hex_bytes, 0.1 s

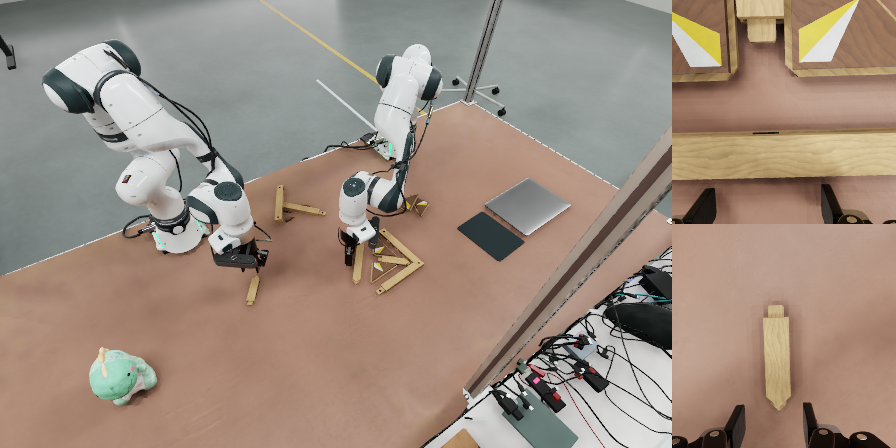R -276 1003 698, 0 100 0, -100 0 8, 45. L 58 1096 820, 0 100 0, -13 0 -99, 75. Camera 1104, 0 75 67, 100 -1 0

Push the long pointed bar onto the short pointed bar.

8008008008008008007F781180280280080080026F
